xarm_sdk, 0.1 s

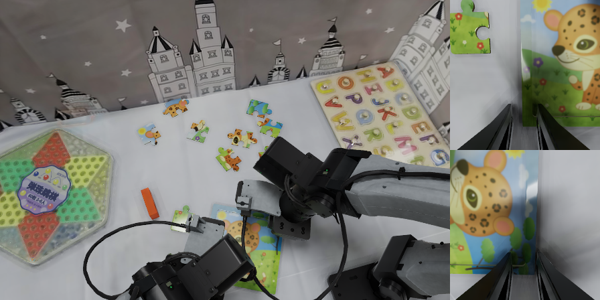R 157 -73 17, 8 22 -97, 91 -40 -2, 28. L 105 89 17, 32 -13 -94, -44 -90 -2, 27. Camera 7 67 684, 43 -11 -90, -25 -97 0
right.set_servo_cartesian([157.3, -72.6, 16.6, -178.8, -13.6, 65.9])
right.set_gripper_position(240)
left.set_servo_cartesian([104.5, 89.0, 16.9, -178.5, -20.1, -26.5])
left.set_gripper_position(237)

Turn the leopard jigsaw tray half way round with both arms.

right.set_servo_cartesian([166.0, -71.5, 16.6, -179.9, -13.5, 64.7])
right.set_gripper_position(233)
left.set_servo_cartesian([108.4, 85.9, 15.0, -179.5, -21.7, -25.6])
left.set_gripper_position(228)
